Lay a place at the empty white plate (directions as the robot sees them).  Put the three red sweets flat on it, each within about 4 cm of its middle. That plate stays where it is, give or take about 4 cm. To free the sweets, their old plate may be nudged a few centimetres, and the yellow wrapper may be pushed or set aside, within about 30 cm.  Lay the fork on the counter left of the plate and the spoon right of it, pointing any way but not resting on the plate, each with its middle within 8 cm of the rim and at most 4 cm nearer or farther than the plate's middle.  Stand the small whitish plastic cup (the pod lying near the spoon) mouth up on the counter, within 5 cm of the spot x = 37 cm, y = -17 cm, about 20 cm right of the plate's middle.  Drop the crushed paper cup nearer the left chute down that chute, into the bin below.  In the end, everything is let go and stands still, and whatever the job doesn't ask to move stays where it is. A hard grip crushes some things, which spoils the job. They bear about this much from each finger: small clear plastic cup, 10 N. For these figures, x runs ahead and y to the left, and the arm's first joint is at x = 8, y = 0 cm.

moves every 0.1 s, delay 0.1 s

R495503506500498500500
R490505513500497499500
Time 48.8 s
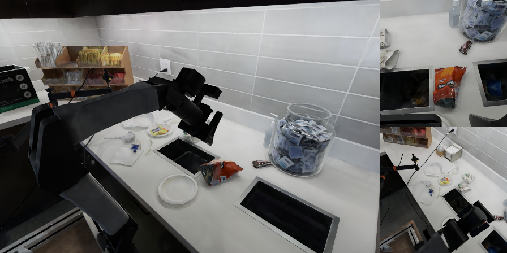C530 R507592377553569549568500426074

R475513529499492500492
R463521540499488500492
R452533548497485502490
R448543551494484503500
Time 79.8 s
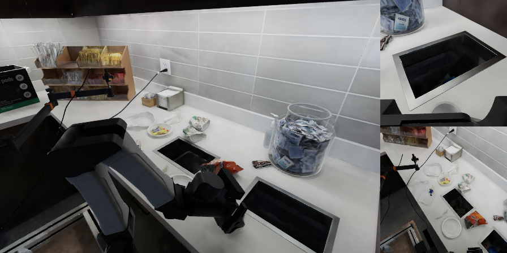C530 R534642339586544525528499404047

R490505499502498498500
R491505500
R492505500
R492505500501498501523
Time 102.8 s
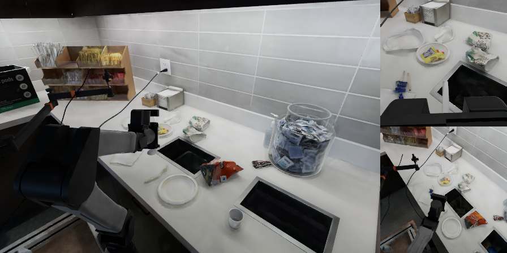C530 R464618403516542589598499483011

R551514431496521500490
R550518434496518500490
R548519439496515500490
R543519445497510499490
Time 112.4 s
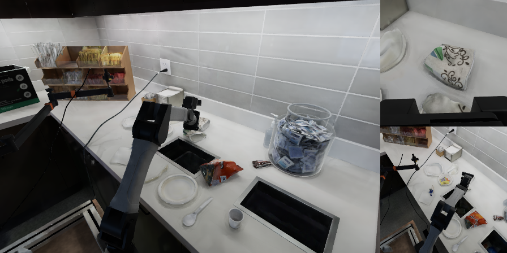C530 R501638468519556581597499477024

R493488464503502499500
R491488456
R491489457
R494489457502502500500
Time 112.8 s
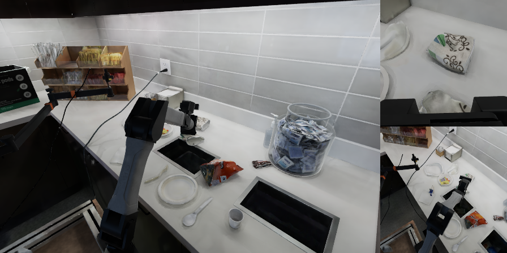C530 R497639457519556581597499477024

R496489457502503500500
R496490456502503499500
R495490456503502499500
R494489457503502499500
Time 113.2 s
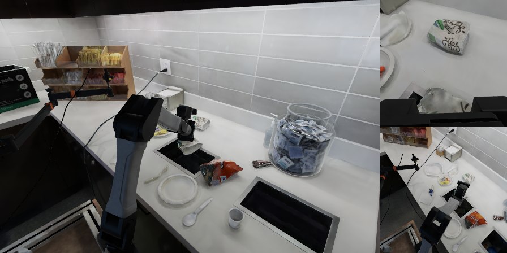C530 R494640444520558579597500475024

R496486459504502499500
R497488466504502499500
R497493471503501499500
R498494483503501499500
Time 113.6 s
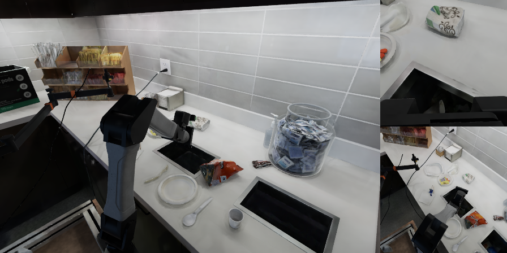C530 R492640431522559578596500473024

R498494490
R500491495503500499500
R500489497504500499500
R500490496503500499500
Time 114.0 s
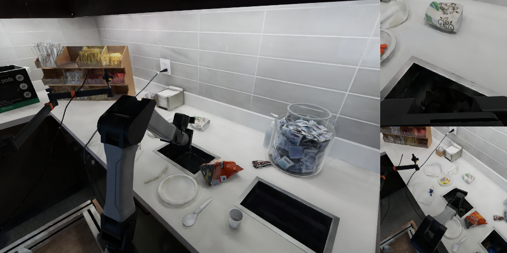C530 R492641428522559578596500473024

R500490496503500499500
R500491496
R501493498
R500497499
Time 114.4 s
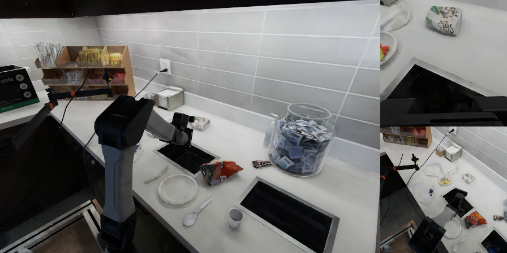C530 R492639428523557579596500473024

hold
R499503499
R499503499
hold
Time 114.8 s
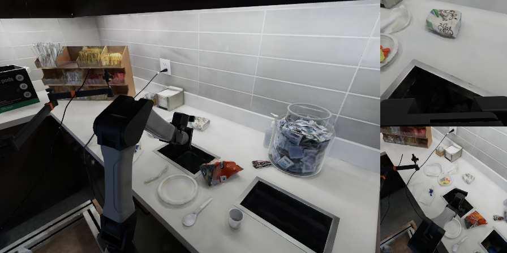C530 R492638427523556579596500473024

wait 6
R499495499498500501500
R499490499497500502500
R498474508497498502500
R498457517499496501500
R489449531503491500507
R478455536504486500507
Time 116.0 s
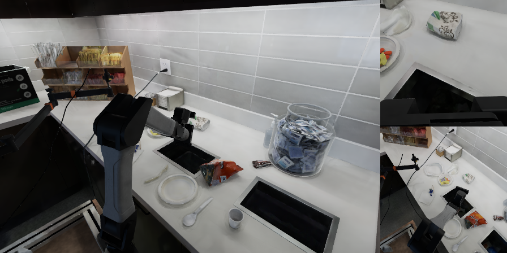C530 R492633430521557579597500474025

R456476539501478501514
R440494543498472503508
R432510547496469503515
R431523546494468504508
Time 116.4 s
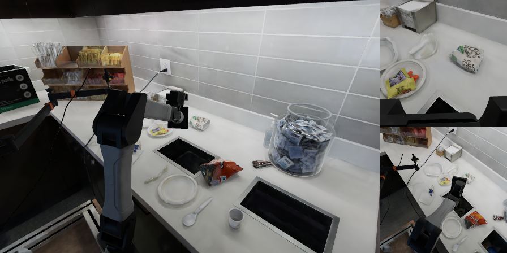C530 R482618445505548587600499494042

R433526543493468504516
R434521543494468503508
R441516541496471502513
R446516538497474502506
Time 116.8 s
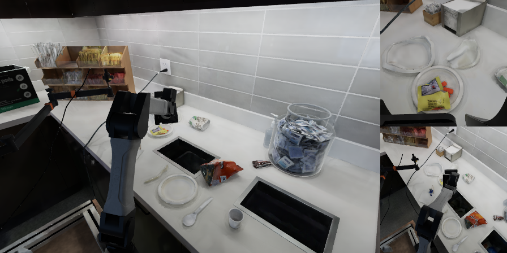C530 R464621461477549584597501526061

R460526525494481502507
R472536515491487502500
R485543503489492502500
R492544499488496502500
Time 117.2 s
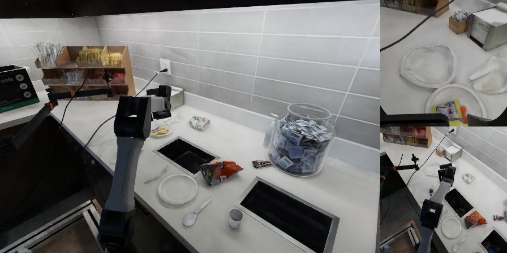C530 R453623472461547579590501544067

R494535497490498502500
R495525498493499501500
R496516499495499501500
R496514500496499501500
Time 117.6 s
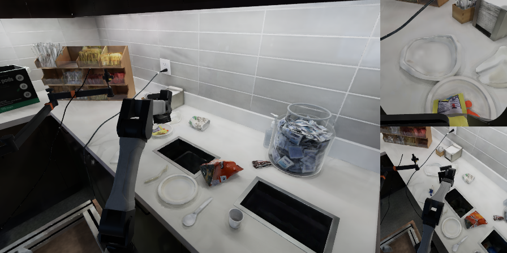C530 R452629471459551576589504545067

R496514500496499501500
R496514500496499501500
R496514499496499501500
R496512498496499501500
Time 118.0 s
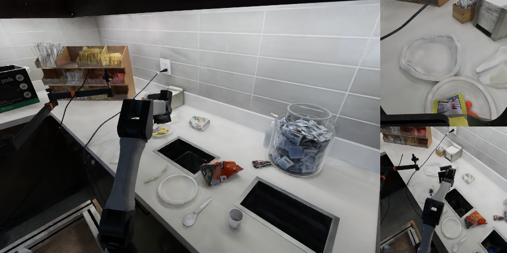C530 R452630472459551575589505546067

R497508498497499500500
R498502499
R499497501
R500496501
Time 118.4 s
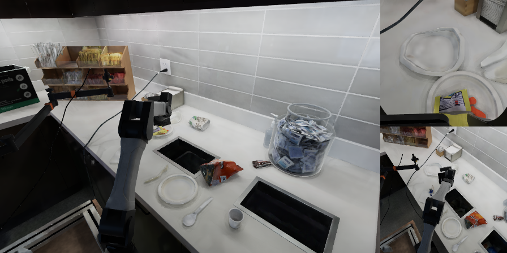C530 R451634471458554573588507546067

R501497501
R501498501
R501498501
R501498501
R501498501
R500498501
R500498501
R500498501
hold
R501498501
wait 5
R500498508505499500500
R499496516510498500500
R498501524514497501500
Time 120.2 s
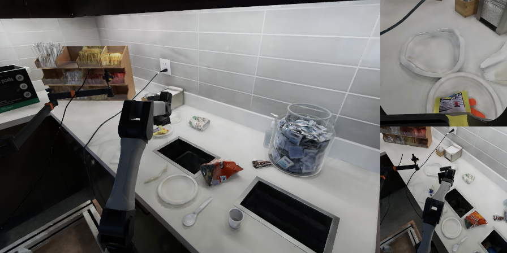C530 R451633472458553573588506547067

R498508529516496501500
R498520523511496501500
R498527515506497501500
R499525509503498501500
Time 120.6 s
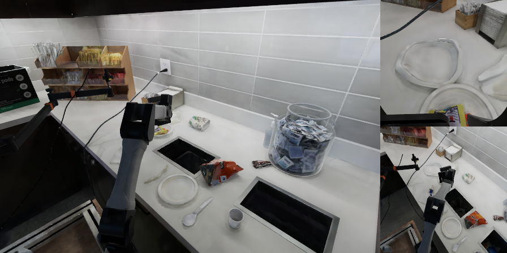C530 R451637478455545577587502550067

R500519506502499501500
R500516505
R500517503501499500500
R500513502
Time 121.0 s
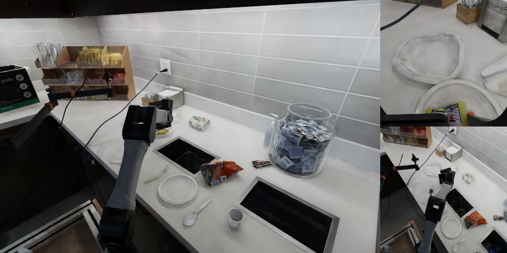C530 R451641479454545577586502550067

R500510502
R500507502
R500505502
R500506501
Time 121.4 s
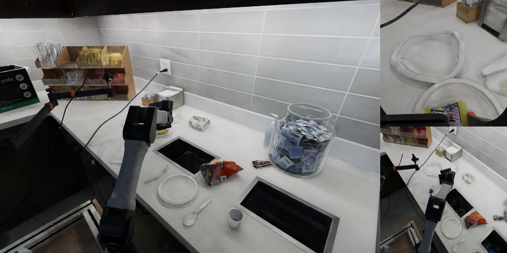C530 R451642479454545577586502550067

R500506501
R500506501
R500506501
R501505501
R501502501
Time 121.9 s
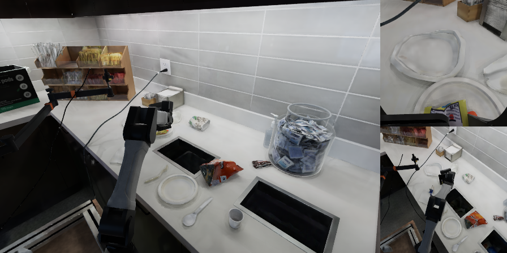C530 R450643479454545576586502551067

hold
hold
R501501500500500500495
R501501500500500500495
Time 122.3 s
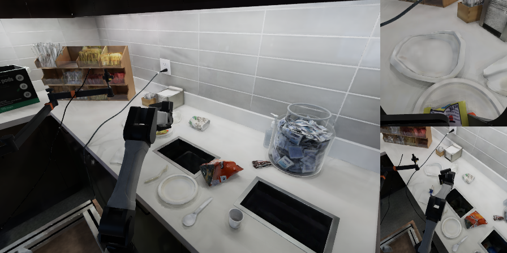C530 R450643480453544577586502551066

R500501499500500500490
R500501499500500500490
R500500499500500500490
R500501499500500500490
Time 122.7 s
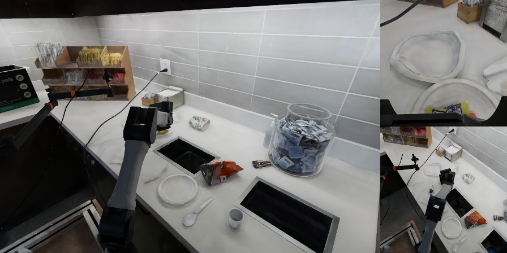C530 R450643480453544577586501551054

R500501499499500500495
R500502499499500500495
R500501498499500500495
R500501498499500501505
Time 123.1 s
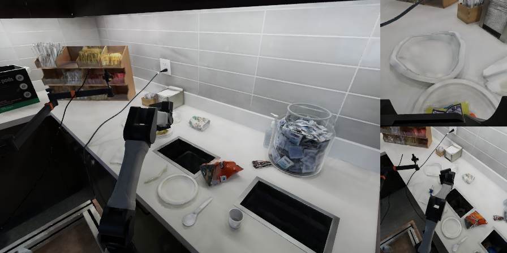C530 R450643480453544577586501551053

R500502498
R499502499
R499502499
R499502499
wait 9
R500488500502500499500
R500474501505500499500
R501457502508500499500
R501438503511501498500
R511431505513502499500
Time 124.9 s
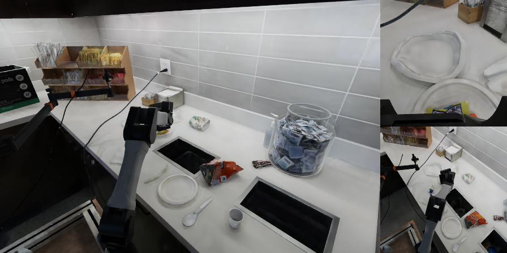C530 R450643480453543577586502552053

R521424509516504499500
R544433514516507500500
R565445517516510501500
R582456520515513501500
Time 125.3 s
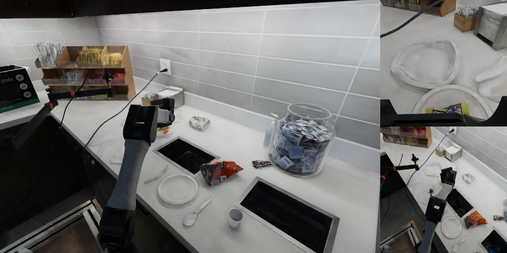C530 R455637480455539580587501549053

R589465523515514501500
R570489520510511501500
R547513513504507502500
R520531507499503503500
